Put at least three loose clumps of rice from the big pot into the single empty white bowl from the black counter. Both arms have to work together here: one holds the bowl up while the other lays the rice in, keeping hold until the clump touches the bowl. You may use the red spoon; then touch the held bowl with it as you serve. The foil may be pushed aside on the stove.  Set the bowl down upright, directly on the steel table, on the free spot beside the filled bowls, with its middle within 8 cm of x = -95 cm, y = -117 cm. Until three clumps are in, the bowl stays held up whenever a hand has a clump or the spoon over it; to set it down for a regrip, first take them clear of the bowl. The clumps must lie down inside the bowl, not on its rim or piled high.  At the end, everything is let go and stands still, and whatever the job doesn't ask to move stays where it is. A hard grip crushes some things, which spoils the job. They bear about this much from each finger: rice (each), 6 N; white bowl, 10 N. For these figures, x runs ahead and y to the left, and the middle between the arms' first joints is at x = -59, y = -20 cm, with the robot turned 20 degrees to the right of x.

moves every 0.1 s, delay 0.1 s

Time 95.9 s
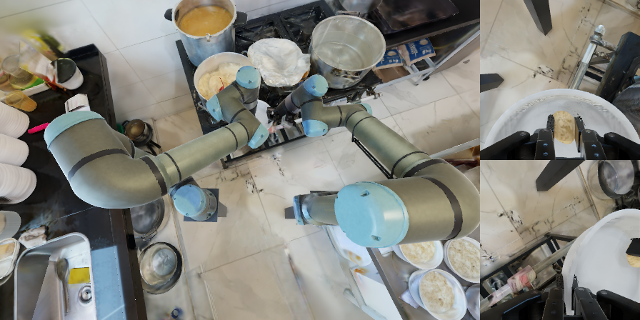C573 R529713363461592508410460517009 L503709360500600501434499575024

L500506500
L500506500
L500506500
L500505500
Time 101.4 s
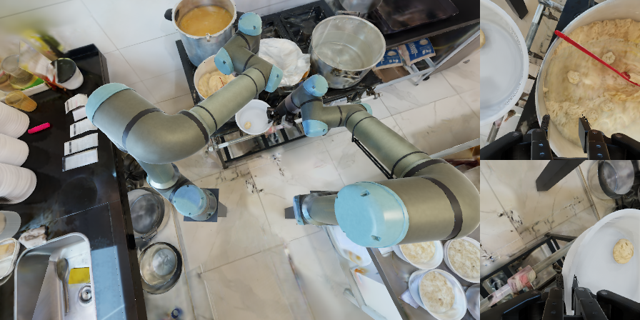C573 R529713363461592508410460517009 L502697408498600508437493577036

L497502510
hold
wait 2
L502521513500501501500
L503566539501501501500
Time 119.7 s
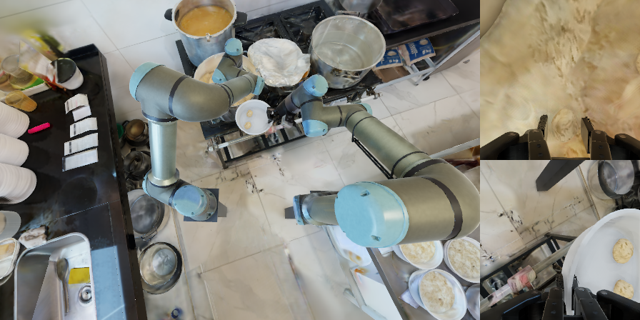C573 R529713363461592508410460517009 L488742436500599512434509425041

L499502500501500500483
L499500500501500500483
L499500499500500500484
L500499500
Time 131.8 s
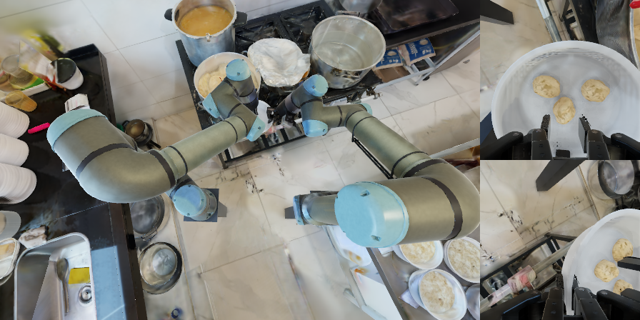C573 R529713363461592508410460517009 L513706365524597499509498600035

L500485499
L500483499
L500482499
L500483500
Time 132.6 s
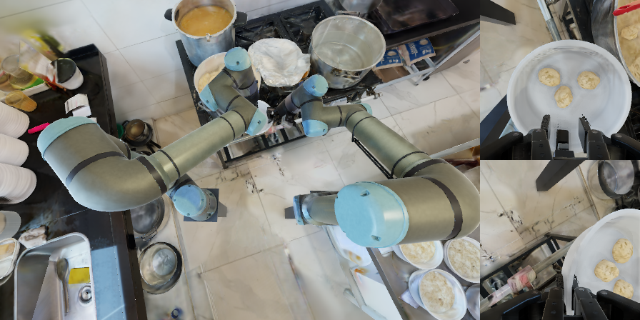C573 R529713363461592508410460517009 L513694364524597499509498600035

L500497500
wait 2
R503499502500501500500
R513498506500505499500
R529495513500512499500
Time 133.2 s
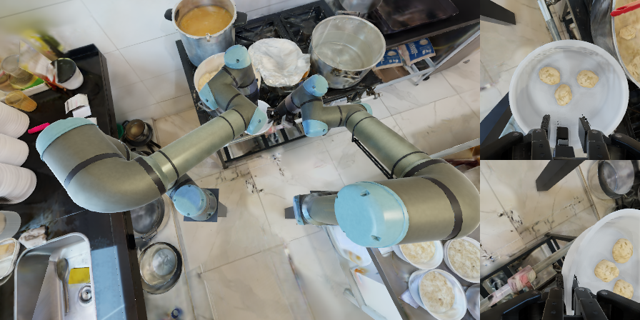C573 R530713364461592508410460518009 L513693364524597499509498600035

R546493518500519499500
R561491521499524499500
R574490522499529499500
R587489519499534498500
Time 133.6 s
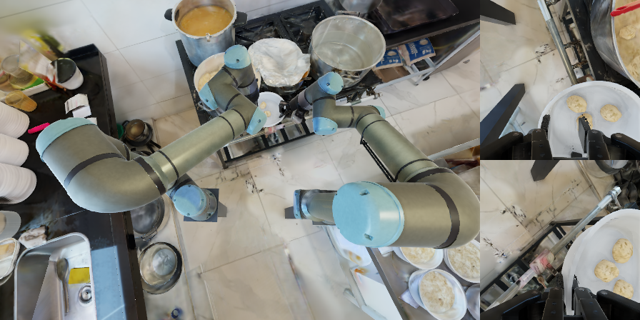C573 R546710370465592516416462538009 L513693364524597499509498600035

R597488514499539499500
R605487506499542499500
R610487497499544499500
R612488486499546499500
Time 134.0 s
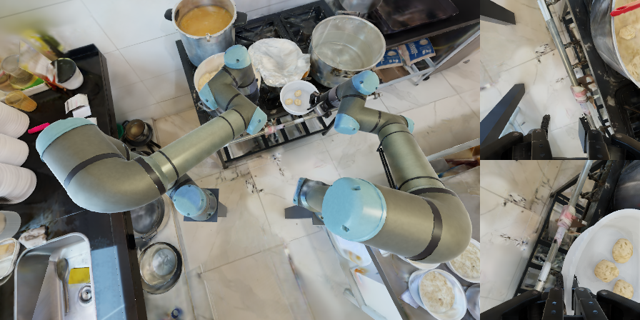C573 R581706375478593529443463574009 L513693364524597499509498600035

R612488476500547499500
R609489465500548500500
R603489455500548500500
R594490447500548500500
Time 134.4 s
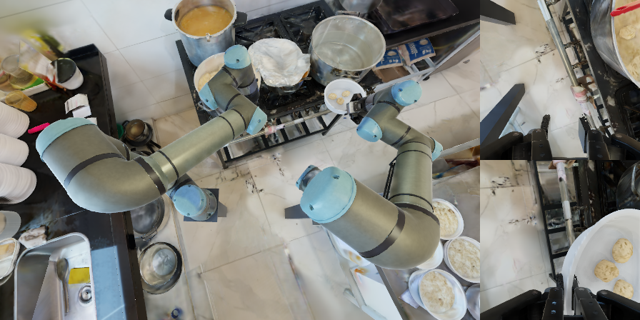C573 R621702366498593536494464593009 L513693364524597499509498600035

R585491442501547500500
R575493438502544499500
R565494437502542499500
R553495438501538499500
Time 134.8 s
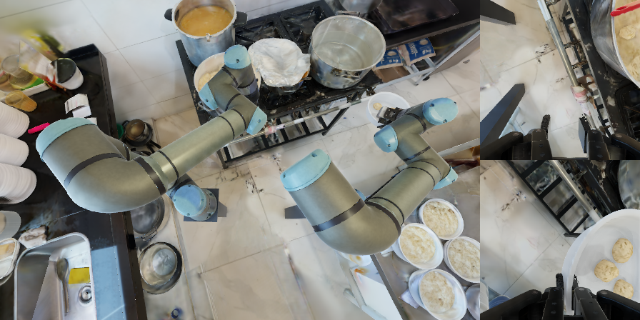C573 R652698346519593532545463581009 L513693364524597499509498600035

R543495443501534500500
R533496449501529499500
R525497458502524499500
R517498468501518499500
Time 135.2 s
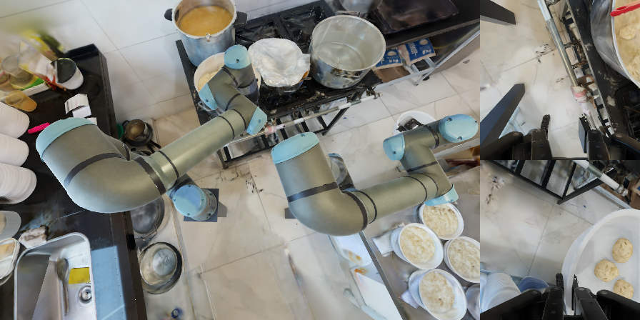C573 R667697326531592523574461555009 L513693364524597499509498600035

R510499480501510500500
R504500491500504500500
R501501497
hold
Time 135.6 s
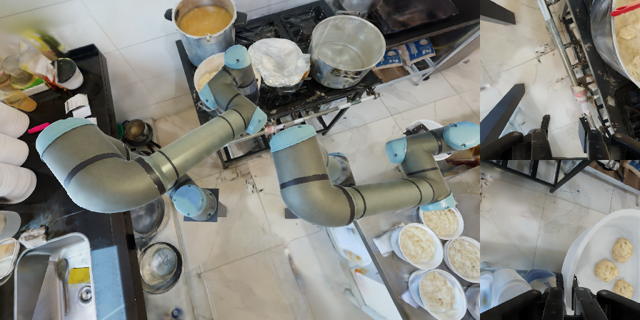C573 R671696319534592520580460545009 L513693364524597499509498600035

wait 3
R503499499500501500500
R514498497500504500500
R530497492500509501500
R547497486500513501500
R562499480500517501500
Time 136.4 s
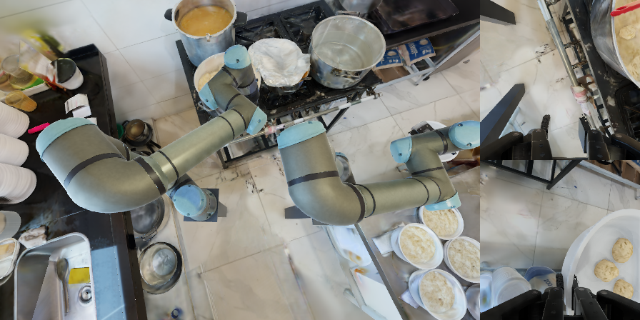C573 R677696318535592518583461540009 L513693364524597499509498600035

R574503474499520501500
R584509468499523501500
R590516461500525501500
R593525455500526501500
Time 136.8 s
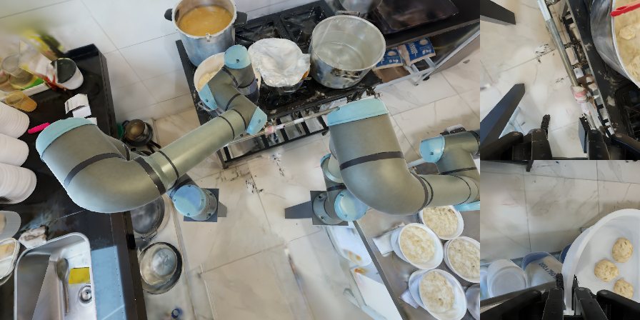C573 R704698308537592508591462518009 L513693364524597499509498600035

R593534450500527500500
R589543447499527500500
R582550444500526499500
R573555444500524499500
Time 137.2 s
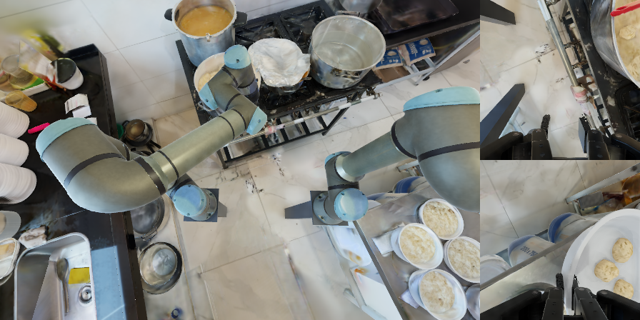C573 R737710291538592495592462488009 L513693364524597499509498600035

R562556446500522499500
R551554451500520499500
R540547457500517499500
R528538467500512499500
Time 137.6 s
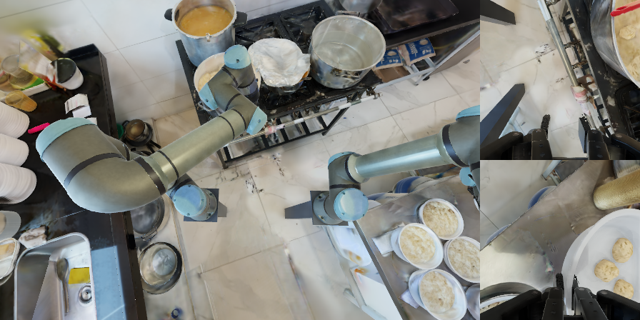C573 R759729273536592485584461463009 L513693364524597499509498600035

R516524479499507500500
R507511491500503500500
R502502497
hold
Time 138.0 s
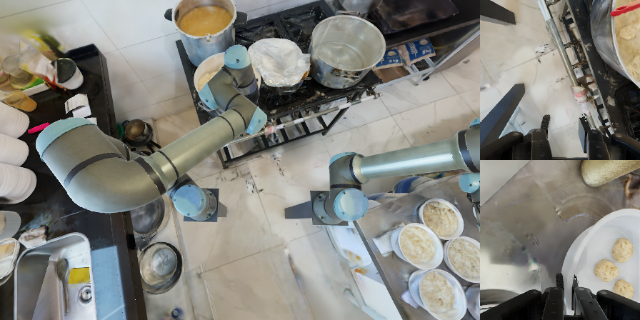C573 R764738266535592481581460456009 L513693364524597499509498600035

hold
hold
R500506499
R500512500
R500518500
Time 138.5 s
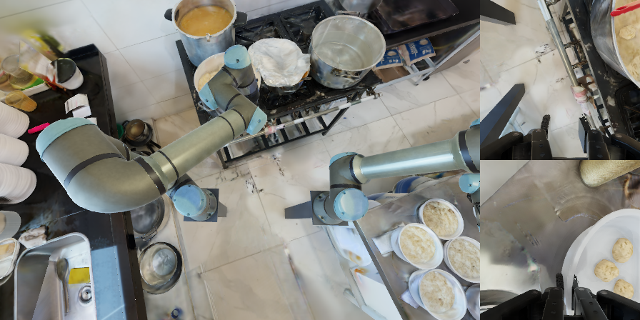C573 R764738266535592482581460456009 L513693364524597499509498600035

R500518500
R500518500
R499518500
R499518500
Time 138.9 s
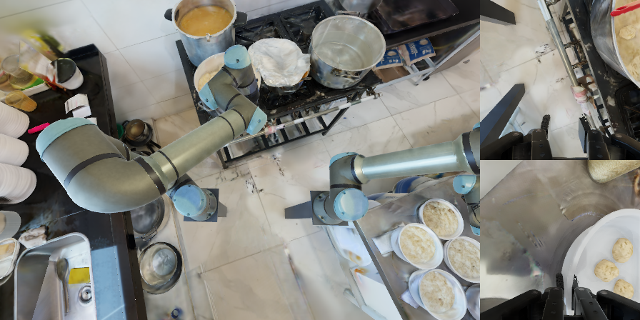C573 R765744266535592482580460456009 L513693364524597499509498600035

R499512500
R500508500
R500506500
R500507500
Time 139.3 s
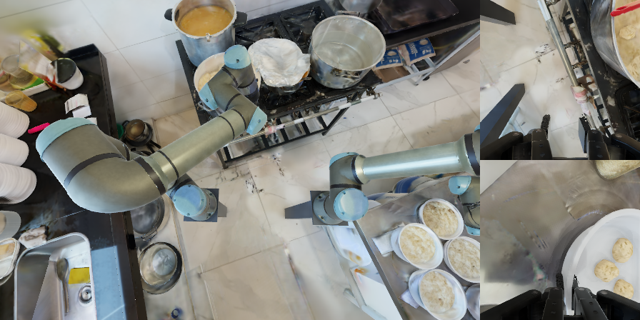C573 R765748266535592482581460456009 L513693364524597499509498600035

R500506500
R499503500499500500528
R499502500499500500528
R499501500499500500527
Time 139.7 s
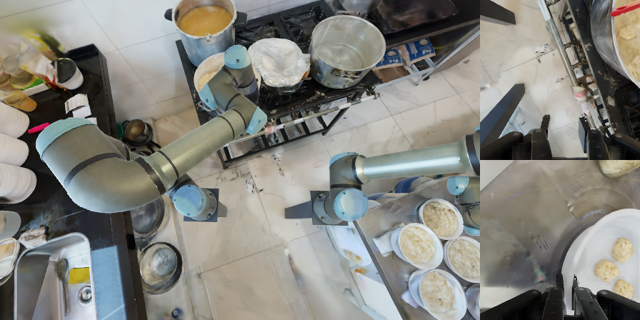C573 R765750266536592481580460456015 L513693364524597499509498600035

R500501501500500500516
hold
hold
hold
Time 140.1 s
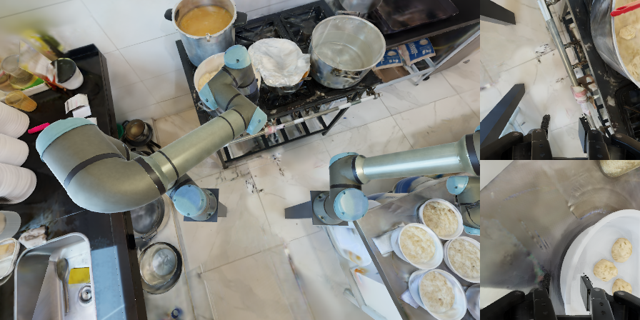C573 R764750266536591481580460456037 L513693364524597499509498600035

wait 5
R498495501
R496489502
R494484503
R494482503
R494483503
R496488502
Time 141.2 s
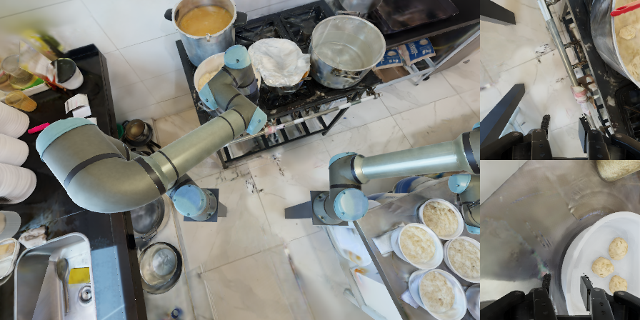C573 R762745267535592481581460456037 L513693364524597499509498600035

R497488502
R496487502
R494483503
R494483503
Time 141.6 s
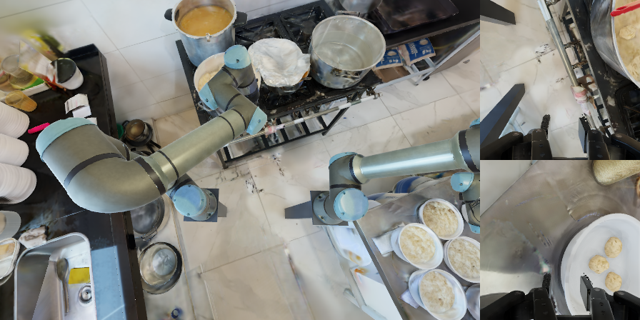C573 R761741268535592481581460456037 L513693364524597499509498600035

R494483503
R496488502
R498494501
hold
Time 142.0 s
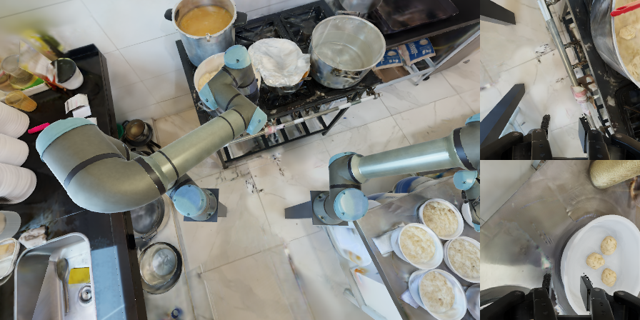C573 R759737269535592481581460456037 L513693364524597499509498600035

hold
hold
hold
hold
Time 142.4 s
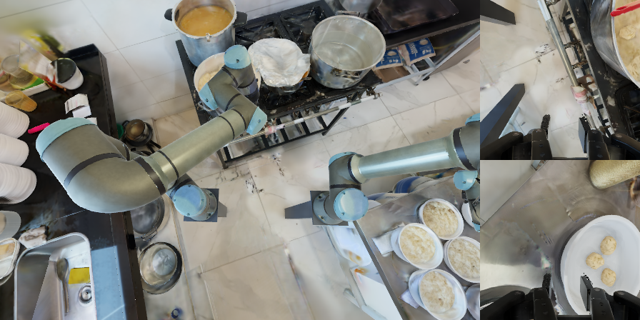C573 R759736269535592481580460456037 L513693364524597499509498600035

hold
hold
hold
hold
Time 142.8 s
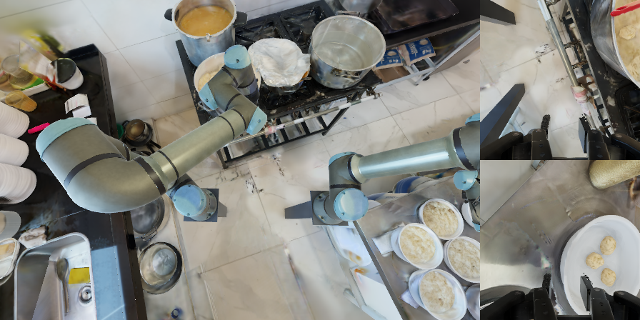C573 R759736269536591481580460456037 L513693364524597499509498600035

hold
hold
hold
hold
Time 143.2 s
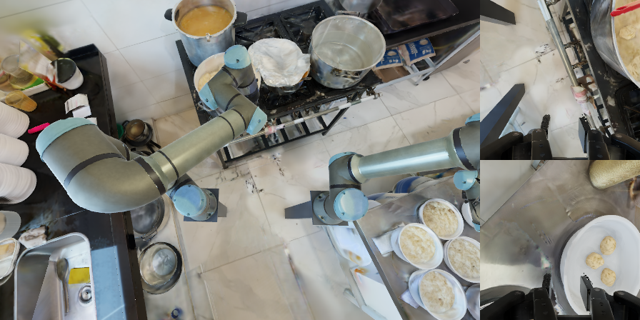C573 R759736269536591481580460456037 L513693364524597499509498600035

done
